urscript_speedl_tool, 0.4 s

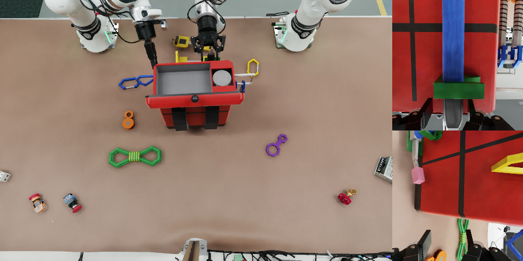R -186 837 585, 22 57 -79, 7 -82 -57, 54. L 39 746 559, 5 2 -100, 100 1 5, 54. Camera 1039, -2 94 33, 100 2 0

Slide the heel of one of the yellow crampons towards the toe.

speedl(in_tool([0.000, 0.000, 0.000, 0.00, 0.00, 0.00]), a=5) # right
rq_move(102) # right
speedl(in_tool([-0.001, 0.000, -0.005, 0.00, 0.00, 0.00]), a=5) # left
rq_move(102) # left
